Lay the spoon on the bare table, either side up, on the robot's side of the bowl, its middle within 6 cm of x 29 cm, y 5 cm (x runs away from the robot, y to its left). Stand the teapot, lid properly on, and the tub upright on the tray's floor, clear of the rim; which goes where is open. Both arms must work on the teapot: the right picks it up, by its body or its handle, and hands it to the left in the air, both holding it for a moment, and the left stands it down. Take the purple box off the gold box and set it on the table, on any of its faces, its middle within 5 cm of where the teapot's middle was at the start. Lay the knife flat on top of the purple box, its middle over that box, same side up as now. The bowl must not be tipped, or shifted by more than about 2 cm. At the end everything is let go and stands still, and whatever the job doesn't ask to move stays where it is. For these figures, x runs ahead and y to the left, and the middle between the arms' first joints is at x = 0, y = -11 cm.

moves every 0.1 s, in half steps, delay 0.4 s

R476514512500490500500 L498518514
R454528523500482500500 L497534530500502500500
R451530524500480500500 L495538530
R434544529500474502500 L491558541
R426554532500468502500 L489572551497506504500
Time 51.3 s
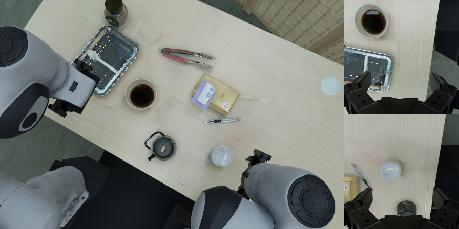C583 R551675226499600499456498410085e499589121 L441673282499600499454499411085e387589177

R423560534499466504500 L486578557497508504500
R419564537497462504500 L485586562497508504500
R419566537497458504500 L485590566495508503500
R427560534497462504500 L486582560497508506500
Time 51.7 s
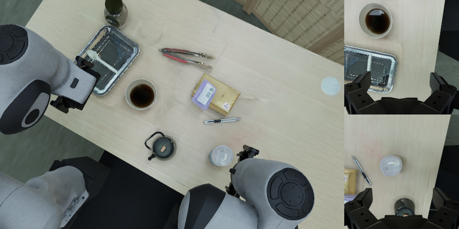C583 R545677229501600499464500407085e500589120 L442676285501600501454501411085e388588180

R427558534497460506500 L485584562497508506500
R427558534497460506500 L487584567497508506500
R434554529497462506500 L489574563497508504500
R430556531497462504500 L489576567497510504500
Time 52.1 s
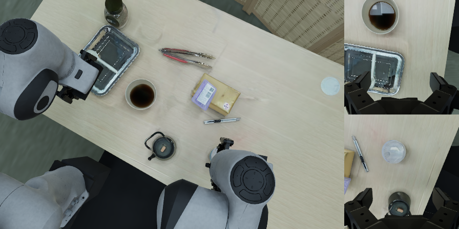C583 R534684234502600500481500402085e503587122 L440686294501600501452501412085e393584190

R428558530497460504500 L488580571497510504500
R432554529497464504500 L489574567497508504500
R428558528497462506500 L488580569497508506500
R426558532497460506500 L490582571497508504500
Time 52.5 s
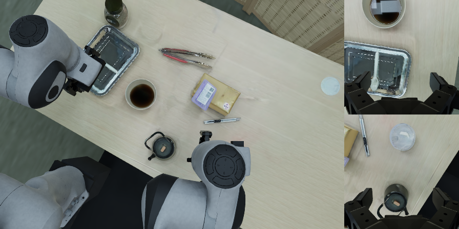C583 R525689239502600500499500400085e506585127 L439697301501600501450501414085e398581201

R430554529497462506500 L493576568497508504500
R426556532495462505500 L492582570495508503500
R421556537495460505500 L492584572496508501500
R425552538495464505500 L495578566496506499500
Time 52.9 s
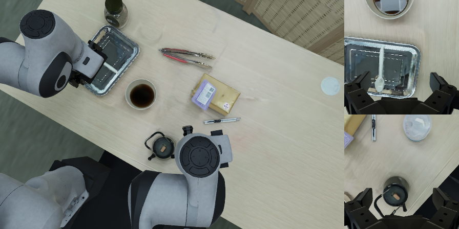C583 R516695243502600501517501401085e508583133 L438706309501600501447502415085e403581214

R422554540495464505500 L495578564496506499500
R427554538495466505500 L496574558
R431550537495468503500 L497568554
R440546532495472503500 L498560548498504500500
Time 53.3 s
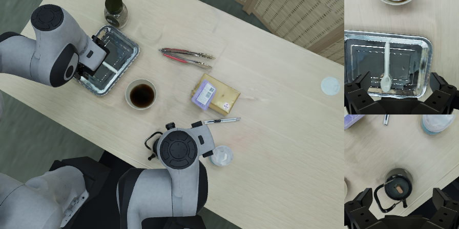C583 R507701246502600502534501406085e510582141 L437715317500600501444501417085e409582226

R455536525495480503500 L498546536
R464532522496482501500 L499538530
R470528519498484502500 L500532524
R473526518498486502500 L500530522
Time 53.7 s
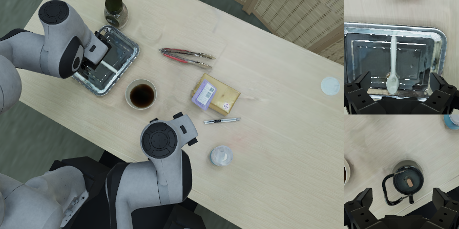C583 R497707251501600502548501412085e510581150 L436723324499600500442500418085e413586237

R473526516498486500500 L501528520
R475524514498486500500 L501528518
R475524514498486500500 L501530518
R475524514496488499500 L501530518
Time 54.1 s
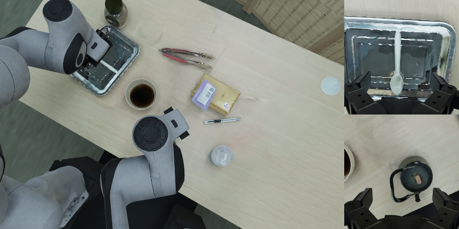C583 R493710253500600501554501416085e510581156 L435727328499600500441500419085e415588242

R480524513496488499500 L501528516498502498500
R484522511496490499500 L502526514
R488520510498492500500 L502522512
R492518509498492500500 L504518511
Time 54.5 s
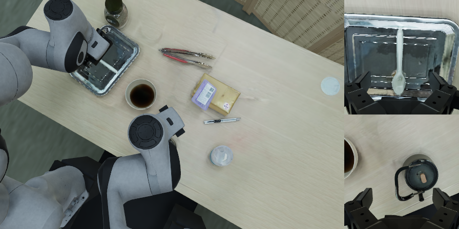C583 R490711254500600501556501417085e510581159 L435729329499600500441500419085e416589244

R493516507498492500500 L505518509
R493514505498492500500 L505516507
R493514505498494500500 L503516507
R495514505 L503512505
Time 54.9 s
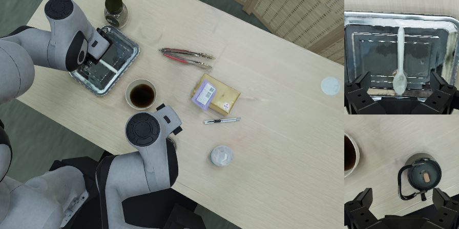C583 R488712255499600501558501418085e510581161 L435730330499600500441500419085e417590246

R495510505 L504508503
R497506504
hold
L500494500
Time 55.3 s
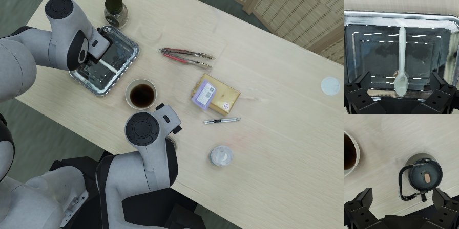C583 R488713255500600501559501419085e510581162 L435732331500600500441500420085e417591247

R502496498 L498494498
R502496498 L498496498
R503496496 L499496496
R503496496 L499496496
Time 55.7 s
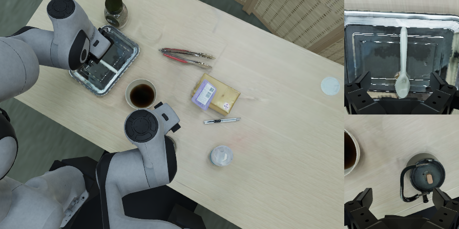C583 R487714256499600500560500420085e510582164 L435733332500600500441499420085e418591248

R503496496 L499496496
R503496496 L499496496
R503496496 L499496496
R503496496 L499496496
R503496496 L499496496
R503496496 L499496496
R503496496 L499496496
R503498496 L499496496
R503498496 L499496496
R503500494 L499496496
R503502494 L499498496
R501502494 L499498496
R501502496 L499500496
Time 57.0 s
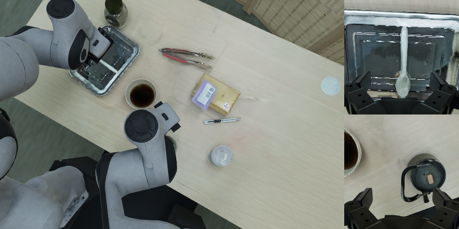C583 R487714257499600500560501420085e510582164 L435733332500600500441500420085e418591248

hold
hold
hold
hold
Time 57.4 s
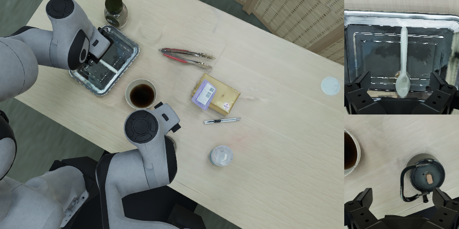C583 R487714256500600500560500420085e510582164 L435732332500600500441500420085e417591248

hold
R496522497500498498460 L501518496500500500460
R494542497500496498460 L499534492500500500460
R494542497500496498460 L499534492500500500460
R489554502500498500472 L501546496502500500469
